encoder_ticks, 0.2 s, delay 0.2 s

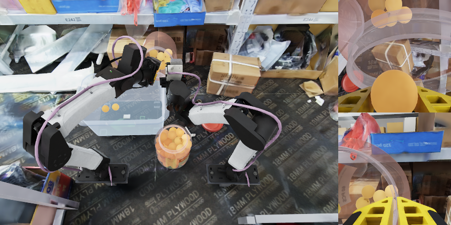R joints 51 94 44 58 49 -6, 362 -18 424, 100 3 9, 3 -100 -1, 4. L joints -33 77 66 -24 -1 -87, 344 47 419, 70 -43 -57, 45 -36 82, 38. Camera -197 -12 1011, 50 1 -86, 1 -100 0
2631,3120,2550,2707,2607,1985,4,1671,2924,2800,1777,2035,1056,38

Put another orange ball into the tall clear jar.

2631,3120,2550,2707,2607,1985,0,1669,2942,2809,1817,2017,1046,35
